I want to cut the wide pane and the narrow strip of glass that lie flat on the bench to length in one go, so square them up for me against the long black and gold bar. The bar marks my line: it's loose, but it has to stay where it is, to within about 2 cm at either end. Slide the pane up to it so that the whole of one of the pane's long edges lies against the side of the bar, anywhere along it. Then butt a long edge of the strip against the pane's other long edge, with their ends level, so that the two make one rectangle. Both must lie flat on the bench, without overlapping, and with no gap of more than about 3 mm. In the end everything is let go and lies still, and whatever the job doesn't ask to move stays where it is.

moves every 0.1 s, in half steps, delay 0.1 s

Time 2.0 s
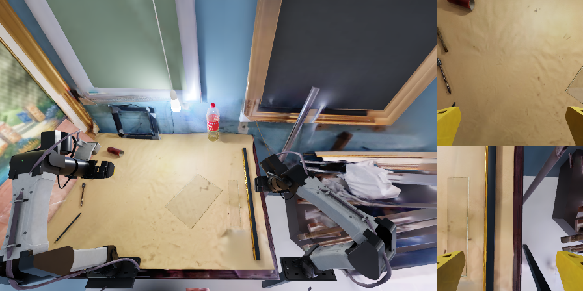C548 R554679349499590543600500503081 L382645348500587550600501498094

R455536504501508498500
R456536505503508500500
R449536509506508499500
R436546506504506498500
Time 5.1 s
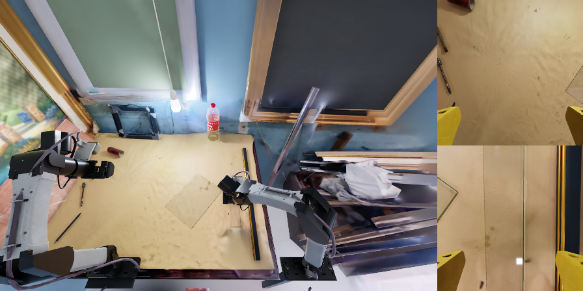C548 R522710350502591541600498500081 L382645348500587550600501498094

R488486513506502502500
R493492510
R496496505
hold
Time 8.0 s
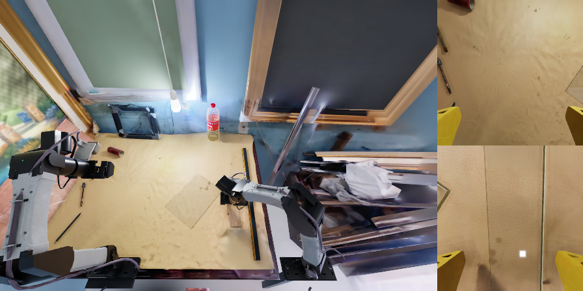C548 R519720351500594533600500499081 L382645348500587550600501498094

R506506495
R506506495
R506506495
R506506495
R506506495
R506506495
R507504498
R504504498
hold
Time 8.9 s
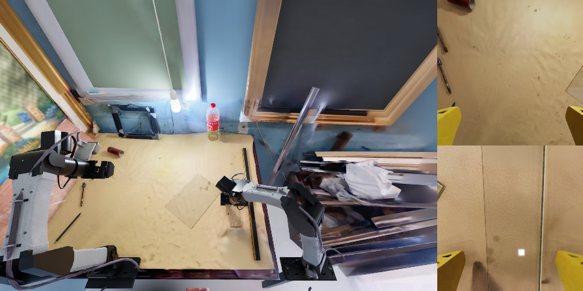C548 R520720351500595532600500500081 L382645348500587550600501498094

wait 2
R504508495
R506514492496500499500
R506516492
R500508497
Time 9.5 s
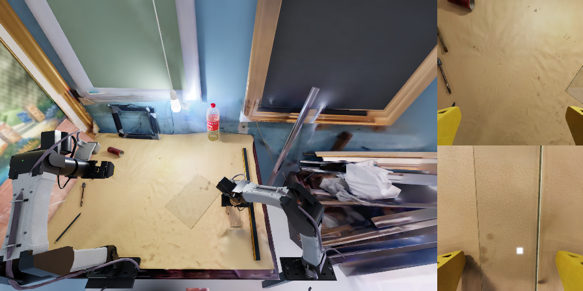C548 R521722350502595531600498500081 L382645348500587550600501498094

R501512496497498500500
R502516494
R504522491496498499500
R505524489494500498500
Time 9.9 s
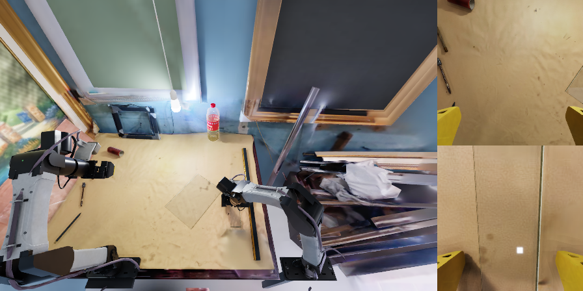C548 R521722350501595531600499500081 L382645348500587550600501498094

R507524488494500498500
R505524489494500498500
R507524488494500498495
R508524489494500498495
R508524489494500498493
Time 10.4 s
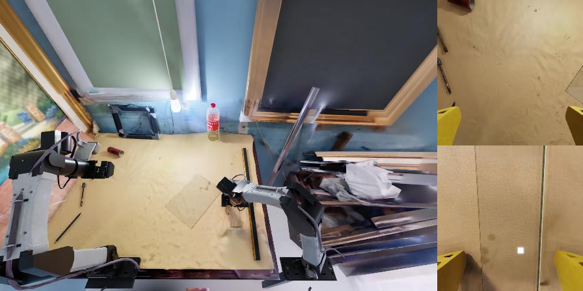C548 R520722350500595531600500500078 L382645348500587550600501498094

R511522488495500496493
R513522489494500495493
R513522489494500495493
R513522489494500495493
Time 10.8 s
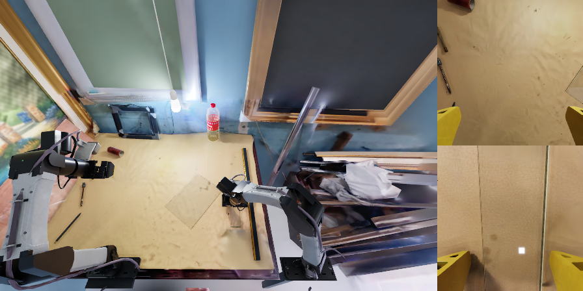C548 R520723350500595531600500501070 L382645348500587550600501498094

R511522488494500495493
R511522488494500495493
R511522488494500495493
R511522488494500495493
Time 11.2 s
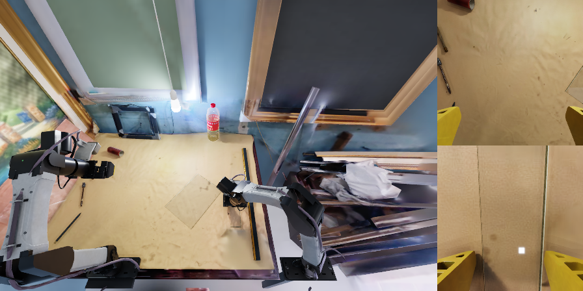C548 R520723350499595531600500501060 L382645348500587550600501498094

R511522488494500495493
R511522488494500495493
R511522488494500495493
R510522490494500495493
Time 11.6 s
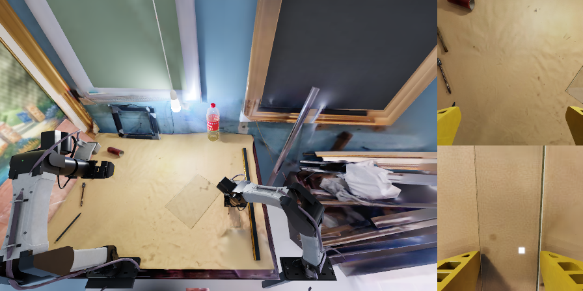C548 R520723350499595531600500501052 L382645348500587550600501498094

R510522490494500495495
R510522490494500495495
R510522490494500495506
R510522490494500495500
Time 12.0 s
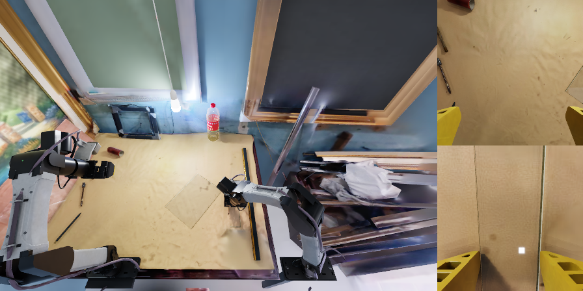C548 R520723350499595531600500501052 L382645348500587550600501498094

R510522490494500495500
R510522490495500496500
R510522490495500496500
R511522488494500495500
R511522488495500494500
R510522490494500495500
R505504496497500498500 L520518503494504501500
R498484503500500500500 L540536507488510503500
R494472505 L557552510484512505500
R492458507 L559556514484510505500
R486446512 L559560514481508506500
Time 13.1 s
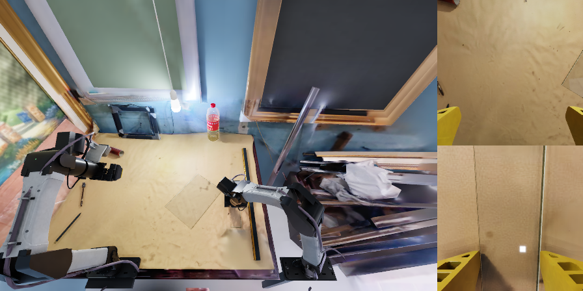C548 R522722349502596529600498501052 L390651348503589545599502490094

R479430519507500508500 L558560515479508505500
R472416524509500511500 L558560515481508506500
R469406529512500514500 L560560516482508504500
R471406540515502516500 L562558513482508504500
